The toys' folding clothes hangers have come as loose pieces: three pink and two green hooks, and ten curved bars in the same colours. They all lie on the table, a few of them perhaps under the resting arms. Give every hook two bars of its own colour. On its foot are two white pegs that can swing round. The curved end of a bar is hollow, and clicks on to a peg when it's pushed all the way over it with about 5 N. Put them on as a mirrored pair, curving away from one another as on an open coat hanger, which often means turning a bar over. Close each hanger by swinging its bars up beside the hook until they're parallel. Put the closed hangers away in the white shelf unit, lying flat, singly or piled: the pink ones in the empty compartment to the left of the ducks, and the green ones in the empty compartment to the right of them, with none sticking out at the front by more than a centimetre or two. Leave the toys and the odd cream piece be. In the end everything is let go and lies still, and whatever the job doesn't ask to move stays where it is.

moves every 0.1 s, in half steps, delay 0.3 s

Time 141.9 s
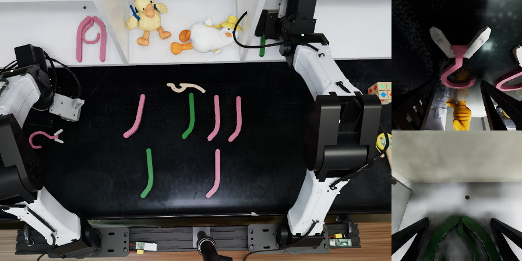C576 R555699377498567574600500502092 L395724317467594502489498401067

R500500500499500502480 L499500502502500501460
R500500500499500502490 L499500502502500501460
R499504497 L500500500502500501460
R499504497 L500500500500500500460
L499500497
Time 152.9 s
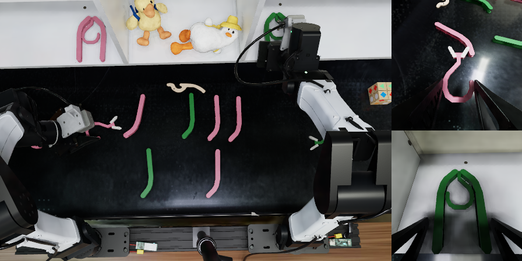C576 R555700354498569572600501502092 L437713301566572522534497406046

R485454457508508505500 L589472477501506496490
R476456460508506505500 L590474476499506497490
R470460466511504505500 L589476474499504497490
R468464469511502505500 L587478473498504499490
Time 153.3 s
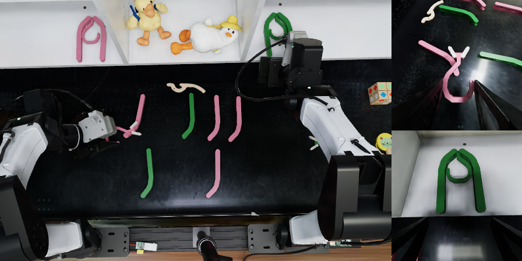C576 R555701342498574568600502501092 L451711297567572519529499404046

R464470471511502505500 L585482472497504498490
R463472473509500504500 L585482472497504498490
R460476476508500505500 L585484472496502499490
R460478481509500504500 L584484471496502499490
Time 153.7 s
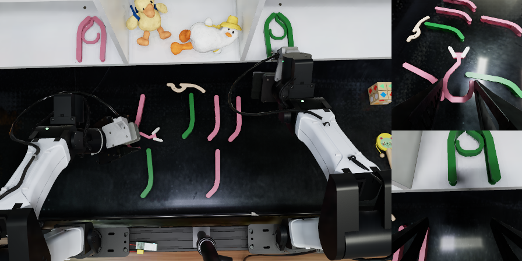C576 R550705333497578562600503501092 L465709293568571516523500403046

R459478485509500504500 L582484473497502501490
R461478486509500504500 L581486472497502501490
R466474494509502504500 L581486472497502501490
R468474498509502504500 L580486473497502501490
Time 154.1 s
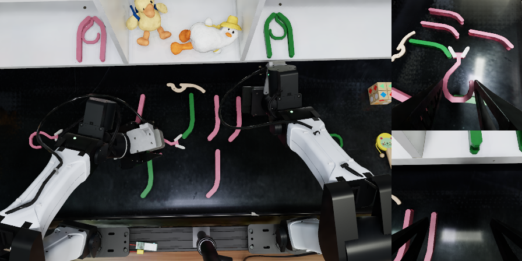C576 R544710324495583556600503505092 L479708289569571512518499402046

R472470506509504504500 L572486478499502502490
R476474508508506503500 L564488482500502500490
R483470515511506505500 L544488495
R482468520511506505500 L540482500503500499490
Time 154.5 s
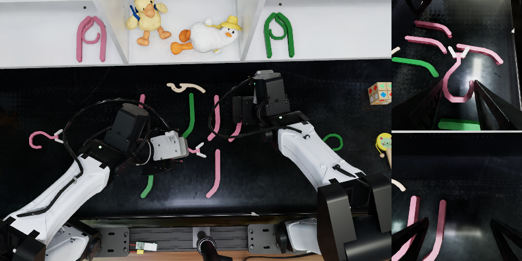C576 R539714319494586551600502508092 L493707283569571508513498401046

R482472520509506504500 L542478501506504499490
R482470524511506502500 L540476505507504497490
R482466531512508503500 L539470509508506496490
R481462536512508503500 L541472508508508496490
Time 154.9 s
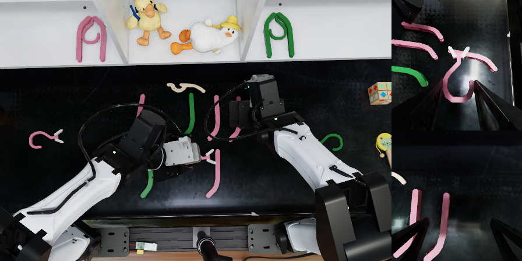C576 R537715316495588547600502507092 L498709280568573506513496401046

R481454540517506504500 L535472509509508494490
R479454543517508504500 L533472505509508494490
R480456542514508504500 L534470506509508494490
R480454545517508504500 L532470506509508494490
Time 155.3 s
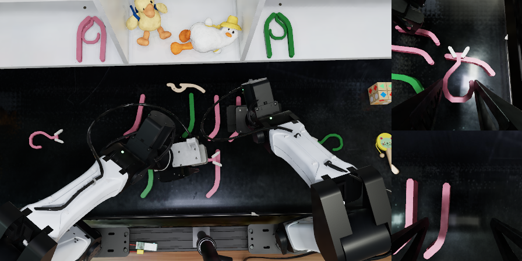C576 R536718313497591540600500506092 L502709279568573503510495401046

R480456545517506504500 L533470508509508494490
R477458542517506504500 L534470506509508494490
R475460541518504505500 L538470504509508494490
R475462541520502506500 L538470504509506494490
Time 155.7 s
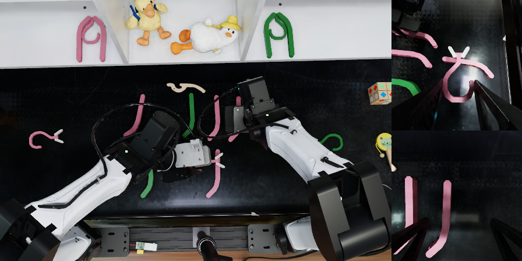C576 R536719312499593537600499505092 L503709279568573502508495400046

R480460542522502507500 L532470506508504496490
R481458543522504507500 L528472509508504496490
R483458544522504507500 L524472511508502496490
R483458544522504507500 L521474509508504496490
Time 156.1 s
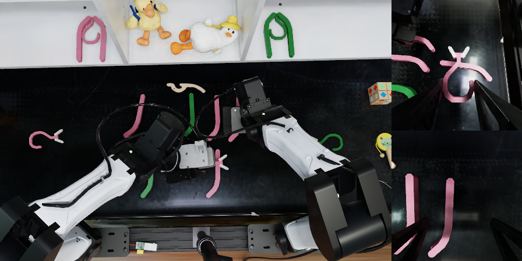C576 R535719311500594535600498505092 L506709278568573500506495400046

R483458544522504507500 L521474509508504496490
R483458544522504507500 L521474509508504496490
R487462534518502505500 L516480505507504497490
R490466527514502504500 L507490500
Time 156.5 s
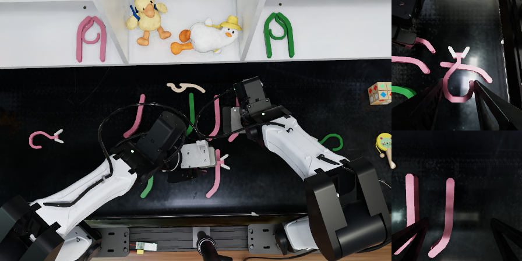C576 R534719311500594535600498505092 L507709278568573501506495400046

R495474516509502501500 L503496499
R497480512506500502500
R498488506 L502496501
hold
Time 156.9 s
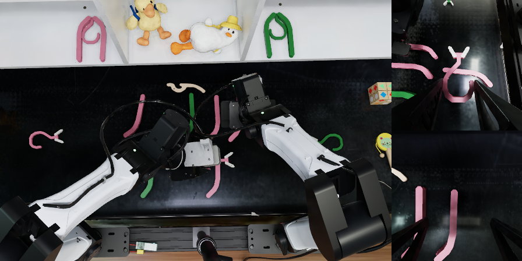C576 R533716316499591541600500503092 L509706279569572502505498400046

hold
hold
hold
R501500498500500500460
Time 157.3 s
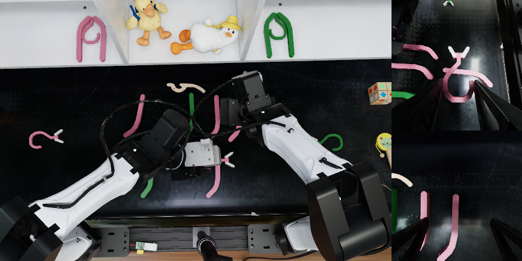C576 R532714317498590544600501503092 L509705279569572502504498400046

R501500498500500500460
R501502498500500500469
R501502498500500500487
R501504498498500499494
hold
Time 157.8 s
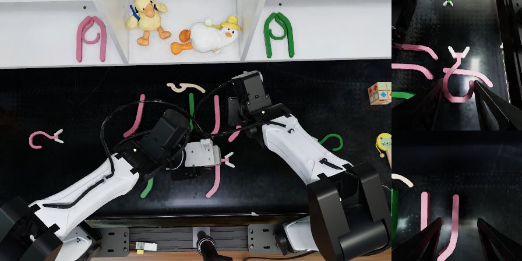C576 R532714317498590544600501503053 L509705279569572502504498400046

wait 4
R496512507
R491520513
R491526518
R489530517
R491526513
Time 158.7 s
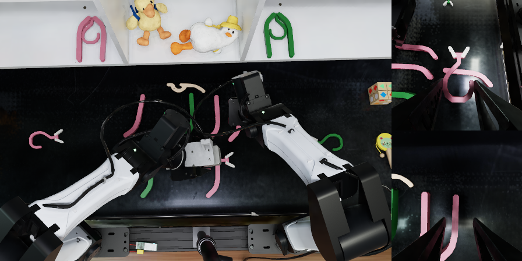C576 R532714317498590544600501503041 L509705279569572502504498400046

R491524513
R492522512
R492522512
R493524510
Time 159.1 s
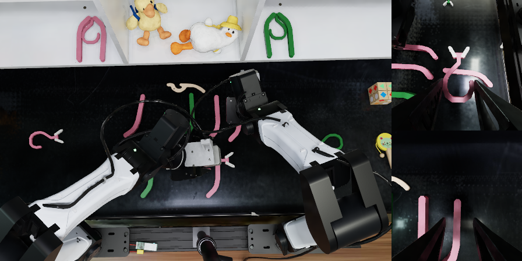C576 R531718319498590544600501503041 L509705279569572502504498400046

R493524510
R493520507
R495514504
R495510504
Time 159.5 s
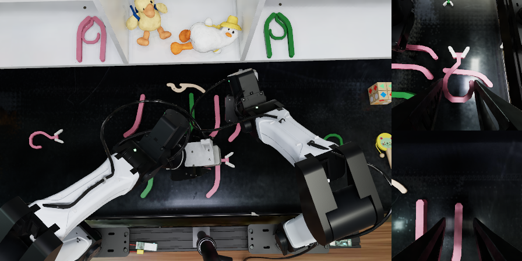C576 R531720321498590544600501503041 L509705279569572502504498400046

R495508504
R495508504
R495508504
R496508502
R499506502
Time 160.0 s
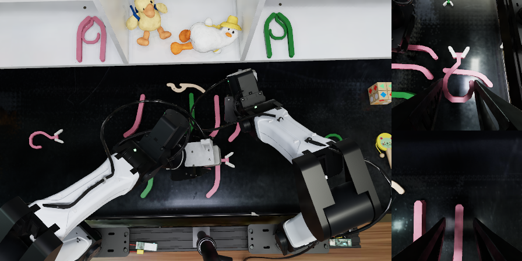C576 R530721321498590544600500503041 L509705279569572502504498400046

hold
hold
hold
hold
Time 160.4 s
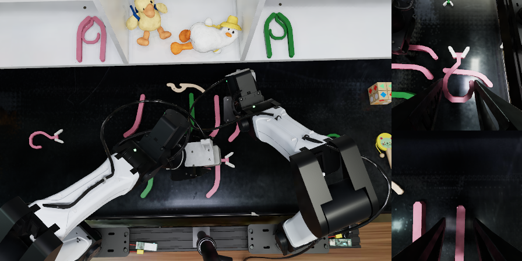C576 R530722322498590543600500504041 L509705279569572502504498400046

R500500500500502500460
R500500500500500500460
R500500500500500500485
R500500500500500500490
R498500499500500500490
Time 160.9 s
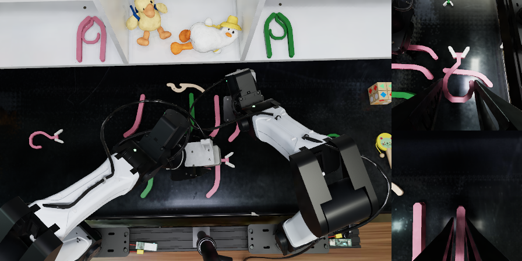C576 R530722322499590543600500503013 L509705279569572502504499400046

R501500498500500500490
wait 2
R500476500
R500452500
R520442487502508501490
R536434481508516503490
R552448472508524503490
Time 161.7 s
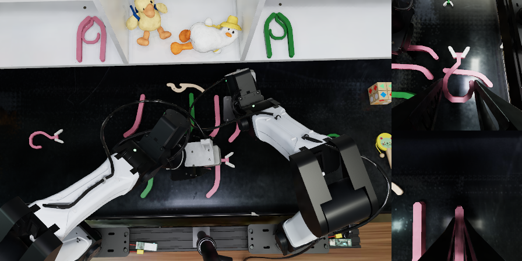C576 R530722322499590543600500503011 L509705279569572502504499400046

R562472460503528502490
R566492450498532499490
R559494450497532498490
R551482452498532499490
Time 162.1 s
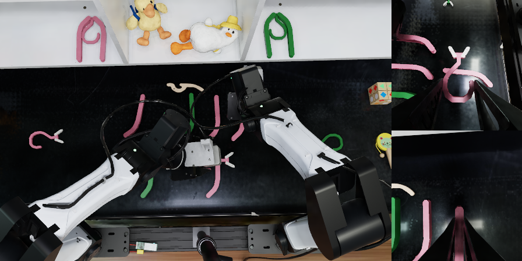C576 R533712320500589545600501497011 L509705279569572502504499400046

R549472451498532499490
R537472455498532499490
R526476460500534500490
R514486471500526500490
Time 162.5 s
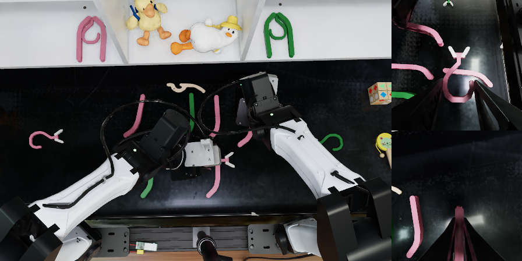C576 R540710314507590543599500483011 L509705279569572502504499400046

R503486481503518499490
R502488487504510501490
R503488492504508501490
R507490493
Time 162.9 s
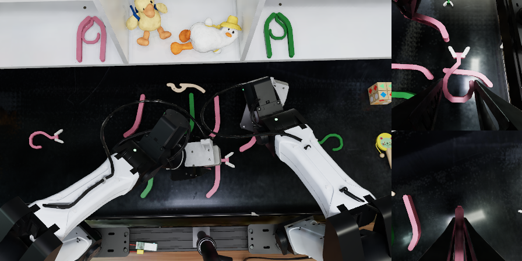C576 R543707309513591540595499470011 L509705279569572502504499400046

R505492492
R505492492
R505492492
R504494493
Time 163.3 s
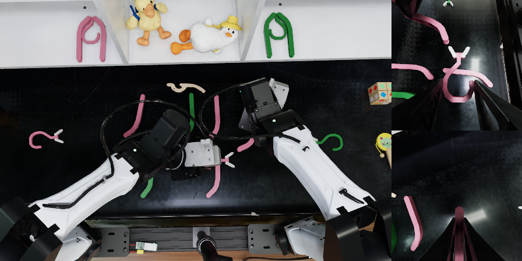C576 R542707308514590541594500467011 L509705279569572502504499400046

R504500493
R503504492
R502504494
R502506494
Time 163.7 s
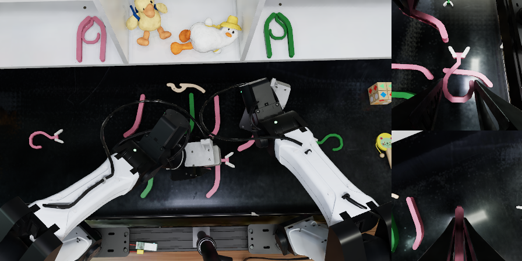C576 R543705308515589542594501466011 L509705279569572502504499400046

R502506494
R502506497
hold
hold
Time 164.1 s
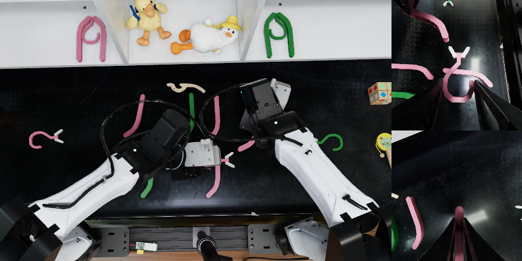C576 R543705308515590542594500466011 L509705279569572502504499400046

hold
R496502499497496501490
R487504501496494502490
R489504502497494501490
R483504503498492503490
R481506504495490504490
R475506505495488504490
R471508507494486506490
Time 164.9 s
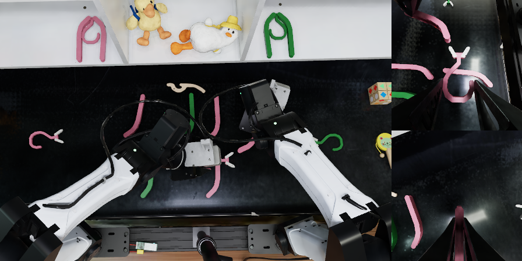C576 R543706307515590542594500466011 L509705279569572502504499400046

R476506508495488504490
R482502510497492505490
R485498512499494504490
R485498512499494504490
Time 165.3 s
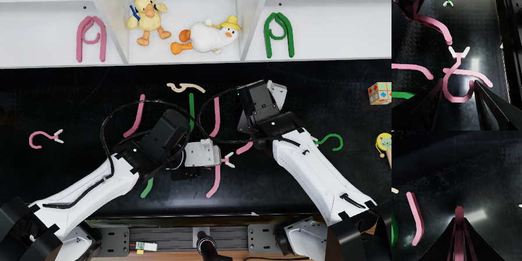C576 R541706307513591540595500469011 L509705279569572502504499400046

R487498513501494503490
R487498513501494503490
R488496511
R490492512
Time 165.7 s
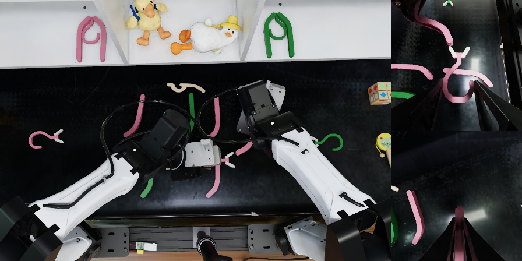C576 R540707307512591540596500470011 L509705279569572502504499400046

R492492512
R496496507
hold
hold
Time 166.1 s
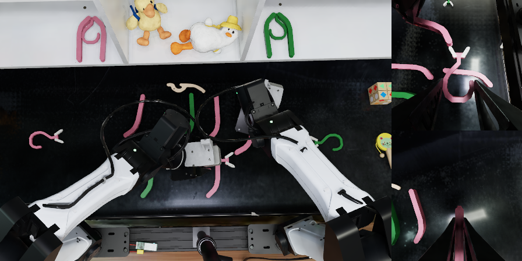C576 R539707307510591540596501472011 L509705279569572502504499400046

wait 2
R489500498500496500490
R477500495500492500490
R468500491500490500490
R466500490500488500490
R458502484495490508490 L505490511505498496490
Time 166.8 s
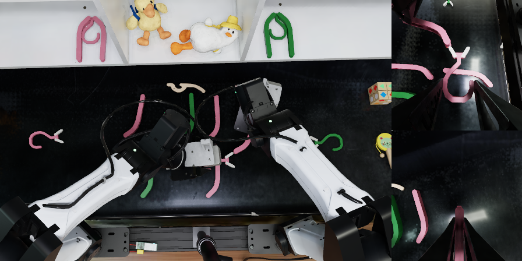C576 R538707308509591540597502474011 L509705279569572502504499400046

R451504480492490516490 L511478519507496493490
R443506474490492522490 L517470525511496491490
R435510467487490527490 L521462530514496490490
R440510468486492529490 L521460533515496488490
